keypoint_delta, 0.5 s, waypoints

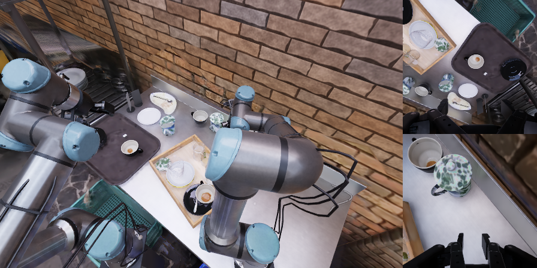R 170 834 678, -3 99 17, 97 -1 24, 34. L -364 526 506, 3 87 49, -100 2 3, 88. Camera 958, 0 79 62, 100 -1 0

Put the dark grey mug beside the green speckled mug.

R610503473527503425481504500
